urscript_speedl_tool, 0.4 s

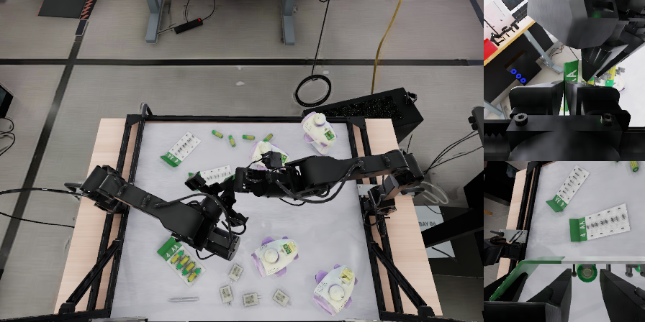R 22 749 289, -57 73 38, 81 57 14, 20. L -25 722 280, 45 27 85, 69 50 -52, 1. Camera 1031, 0 91 42, 100 -1 0

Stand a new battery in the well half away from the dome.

speedl(in_tool([0.005, -0.001, 0.002, -0.01, 0.00, 0.01]), a=5) # right
rq_move(255) # right
speedl(in_tool([0.000, 0.000, -0.001, 0.00, 0.00, 0.00]), a=5) # left
rq_move(255) # left
